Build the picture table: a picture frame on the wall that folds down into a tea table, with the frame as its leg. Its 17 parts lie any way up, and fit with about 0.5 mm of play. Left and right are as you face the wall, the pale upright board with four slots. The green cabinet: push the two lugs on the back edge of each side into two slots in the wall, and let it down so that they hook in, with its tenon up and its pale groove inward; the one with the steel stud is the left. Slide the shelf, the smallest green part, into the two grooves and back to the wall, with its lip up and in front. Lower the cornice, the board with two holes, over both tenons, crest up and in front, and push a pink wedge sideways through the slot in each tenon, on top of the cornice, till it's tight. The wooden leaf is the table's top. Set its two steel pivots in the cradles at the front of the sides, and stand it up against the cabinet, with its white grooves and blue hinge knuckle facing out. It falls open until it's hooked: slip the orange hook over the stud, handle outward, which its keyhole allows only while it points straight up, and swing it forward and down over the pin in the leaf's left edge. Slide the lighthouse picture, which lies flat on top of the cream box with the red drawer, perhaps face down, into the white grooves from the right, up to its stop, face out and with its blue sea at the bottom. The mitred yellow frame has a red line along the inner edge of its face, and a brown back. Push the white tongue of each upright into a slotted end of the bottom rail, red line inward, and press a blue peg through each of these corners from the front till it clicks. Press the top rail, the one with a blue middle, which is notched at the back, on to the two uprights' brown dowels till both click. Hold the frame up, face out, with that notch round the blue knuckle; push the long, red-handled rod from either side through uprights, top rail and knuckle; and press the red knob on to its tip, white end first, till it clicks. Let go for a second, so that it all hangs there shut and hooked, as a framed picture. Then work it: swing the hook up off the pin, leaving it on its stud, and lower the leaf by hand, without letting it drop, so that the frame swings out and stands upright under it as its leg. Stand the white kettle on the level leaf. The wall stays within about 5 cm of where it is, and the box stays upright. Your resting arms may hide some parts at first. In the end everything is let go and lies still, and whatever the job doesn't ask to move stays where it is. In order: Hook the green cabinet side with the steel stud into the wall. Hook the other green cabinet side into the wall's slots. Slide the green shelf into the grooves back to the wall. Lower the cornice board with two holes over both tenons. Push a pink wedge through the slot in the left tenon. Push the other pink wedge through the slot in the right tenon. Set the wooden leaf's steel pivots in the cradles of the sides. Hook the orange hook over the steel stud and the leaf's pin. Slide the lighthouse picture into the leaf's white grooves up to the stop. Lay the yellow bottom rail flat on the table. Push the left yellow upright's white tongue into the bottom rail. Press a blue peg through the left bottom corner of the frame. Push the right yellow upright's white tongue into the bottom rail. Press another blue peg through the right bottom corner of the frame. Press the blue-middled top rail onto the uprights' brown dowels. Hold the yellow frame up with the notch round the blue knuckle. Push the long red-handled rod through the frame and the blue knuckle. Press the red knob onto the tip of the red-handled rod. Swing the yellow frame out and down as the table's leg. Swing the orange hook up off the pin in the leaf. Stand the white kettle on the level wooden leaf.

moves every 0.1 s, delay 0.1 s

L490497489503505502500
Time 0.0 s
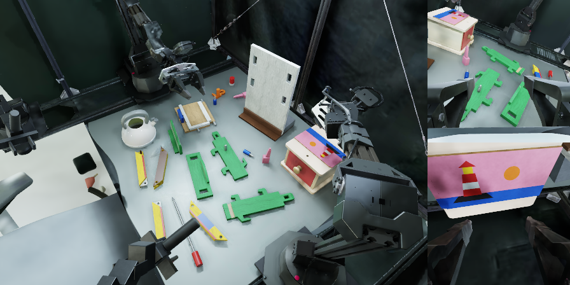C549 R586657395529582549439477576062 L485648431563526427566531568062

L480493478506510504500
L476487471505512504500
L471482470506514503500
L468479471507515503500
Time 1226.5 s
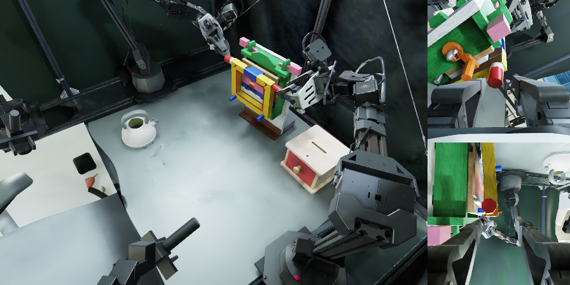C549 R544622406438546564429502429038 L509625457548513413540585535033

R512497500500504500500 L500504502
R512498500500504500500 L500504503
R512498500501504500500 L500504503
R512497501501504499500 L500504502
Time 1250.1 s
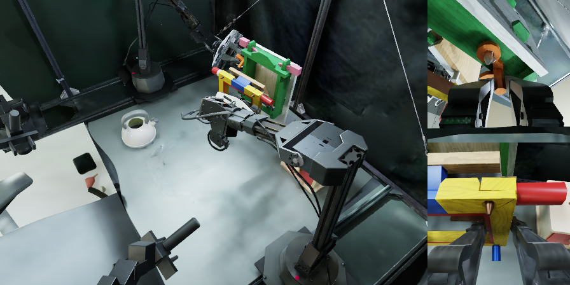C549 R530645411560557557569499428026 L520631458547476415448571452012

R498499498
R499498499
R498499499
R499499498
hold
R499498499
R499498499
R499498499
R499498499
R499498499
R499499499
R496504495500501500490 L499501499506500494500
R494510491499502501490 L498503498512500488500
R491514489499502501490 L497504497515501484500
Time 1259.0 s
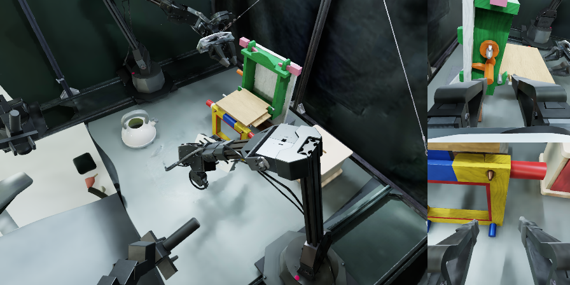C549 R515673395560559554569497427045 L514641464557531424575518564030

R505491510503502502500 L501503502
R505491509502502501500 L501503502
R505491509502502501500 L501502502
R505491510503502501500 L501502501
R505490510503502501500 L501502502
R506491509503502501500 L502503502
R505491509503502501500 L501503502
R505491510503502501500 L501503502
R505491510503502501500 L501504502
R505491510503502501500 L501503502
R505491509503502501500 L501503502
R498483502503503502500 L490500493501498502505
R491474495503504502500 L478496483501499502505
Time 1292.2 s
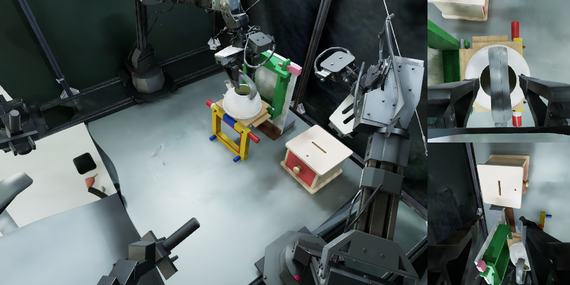C549 R574610359513589544420536452045 L521632424522593470577503564049

R510497503500504499500 L499467512499499497500
R510497503501505499500 L499460511498499496500
R510497503500504500500 L497457511498499495500
R509497503500504500500 L497456513498499495500
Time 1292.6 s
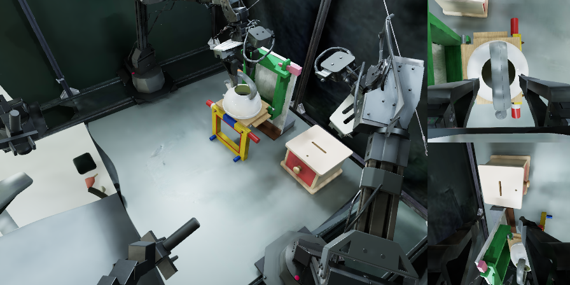C549 R574610359514589544420536452045 L519626427520594471577503564049

R510497503500504500500 L496457513498499495500
R509497503500504500500 L496458513497499495500
R510497503501504500500 L499466511497499495500
R510496503501504499500 L501474508498498495500
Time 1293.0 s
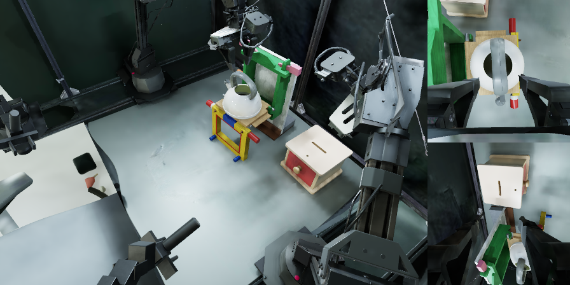C549 R574610359513589544420536452045 L518618429520593471577503564049

R510497503500504499500 L502480507498498496500
R510497503500504499500 L501482505498499496500
R510497503501504500500 L502483505498499496500
R509497503501504500500 L502483505498499496500
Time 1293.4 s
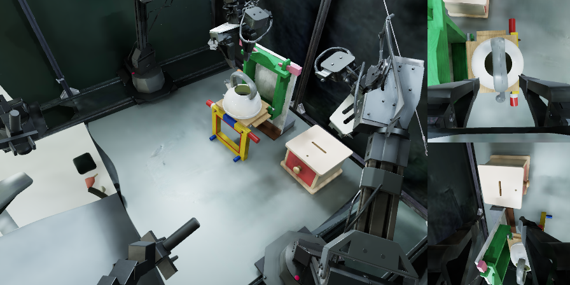C549 R574610359513589544420536452045 L518617429521593471577503564049

R510497503501505500500 L502484505498498496500
R510497503500504500500 L502484505498498496500
R510497503500504499500 L502484505498499496500
R510497503500504499500 L502485505498499496500
R510497503501504499500 L502484505498499496500
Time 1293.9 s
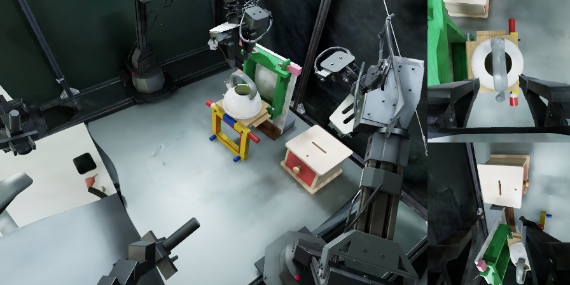C549 R574610359513589544420536452045 L517617429520593471577503564049

R510497503500505500500 L503485505498498496500
R510497502501504500500 L503485505498498496500
R510498503500504500500 L502484505498499495500
R509497503500504500500 L502484505498499495500
R510497503500505500500 L502483505498499496500
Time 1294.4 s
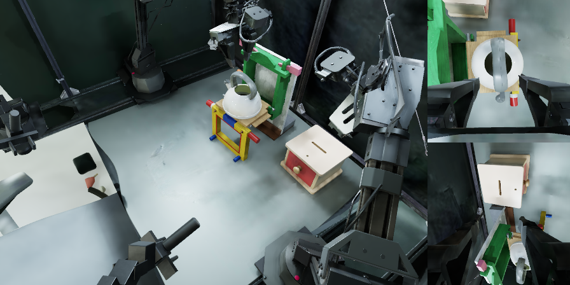C549 R574610359513589544420536452045 L518617429521593470577503564049

R510497503500504500500 L502484505498498496500
R510497503500504499500 L502485506498498496500
R510497503501505499500 L503485505498499496500
R510497503500504500500 L502484506498498496500
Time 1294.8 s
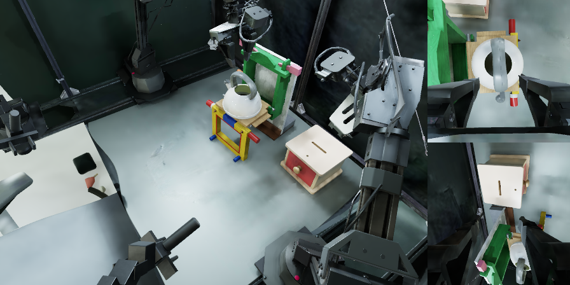C549 R574610359514589544420536452045 L518617429521593470577503564049

R509497503500504500500 L502485505498498496500
R509497503500504500500 L501485505498499496500
R510497503501504500500 L502485506499499496500
R510497503501504499500 L502484506498498496500
R510497503500504499500 L502485505498498496500
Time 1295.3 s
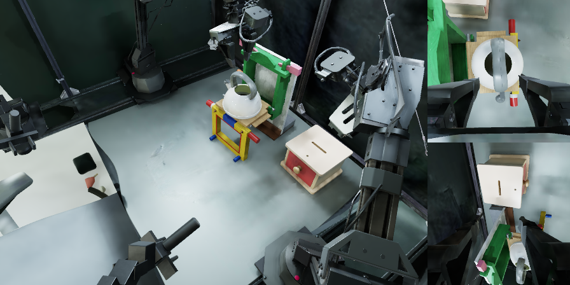C549 R574610359513589544420536452045 L517617429521593470577503564049

R510497503500504499500 L502484505498499496500
R510497503500504500500 L502485505498499496500
R509498503500504500500 L502484506498498496500
R509497503500504500500 L502485505498498496500
R507498502500503500500 L502488505499499496500
R506498503 L501491503499499497500
R504498502500502500500 L501494502499500498500
R503499502500501500500 L500497502500500499500
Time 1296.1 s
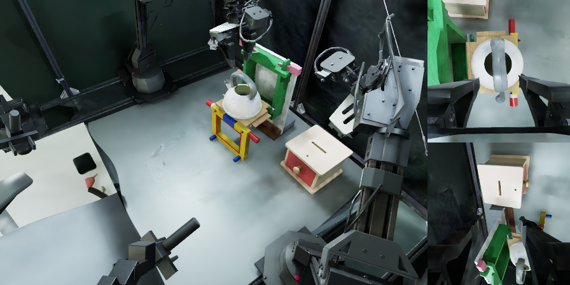C549 R574610359513589544420536451045 L517617429520593470577503564049

R503500501 L501498502
R504500501500501500500 L501498501500500499500
R505500502 L501498501
R507501503 L501495502
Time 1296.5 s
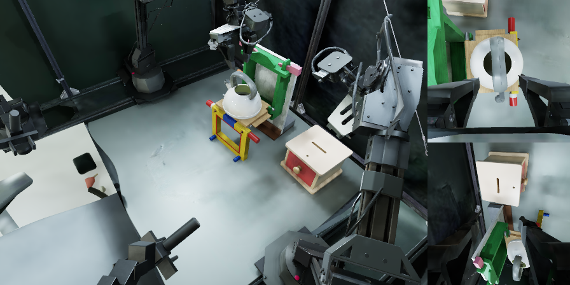C549 R572610359512588546422536450045 L517618429519594471577504563049

R508501502499504500500 L501493502
R508501502499504500500 L501493502
R508501502499504500500 L501493502
R508501502500504500500 L501493502
R508501502499504500500 L501492502
R508501503499504500500 L501492502
R508501502499504500500 L501492502
R508500503500504500500 L501492501
R508500503500504500500 L502493502
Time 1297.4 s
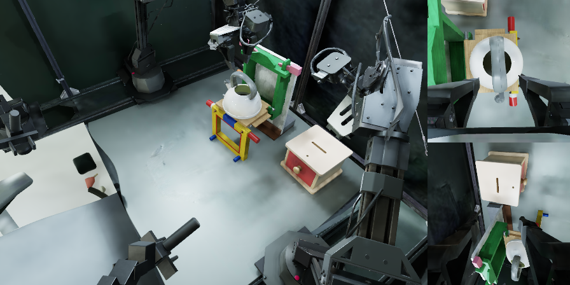C549 R572610359512588546422537449045 L517619429519594471577504563049

R508501503499504500500 L501492502
R508501503499504500500 L501492502
R508500503500504500500 L501492502
R509501502499504500500 L501492502
R508501502500504500500 L501492502
R508501502500504500500 L501492501
R508500503500504500500 L502492502
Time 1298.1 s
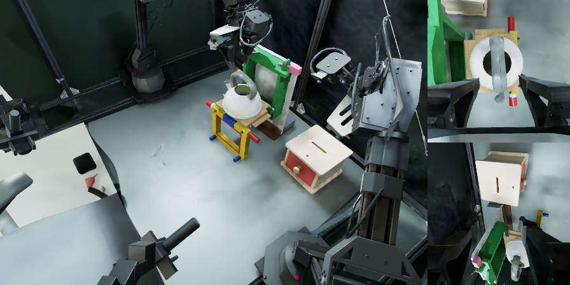C549 R572610359512588546422537449045 L517619429519594471577504563049

R508501503499504500500 L501492502
R508500502499504500500 L501492502
R509500503499504500500 L502492502
R509500503499504500500 L501492502
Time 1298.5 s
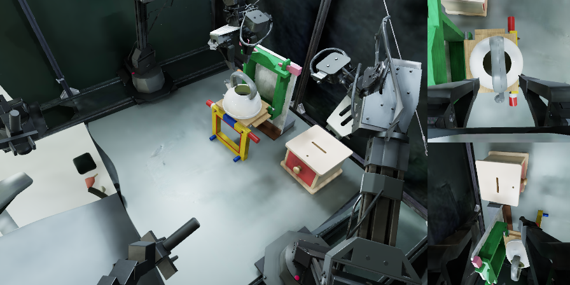C549 R572610359512588546422537449045 L517619429519594471577504563049

R508500503500504500500 L501492502
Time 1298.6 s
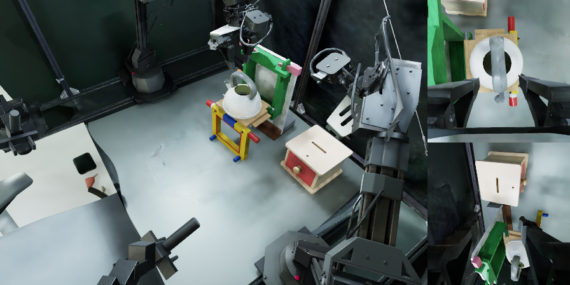C549 R572610359512588545422537449045 L517619429519594471577504563049

done
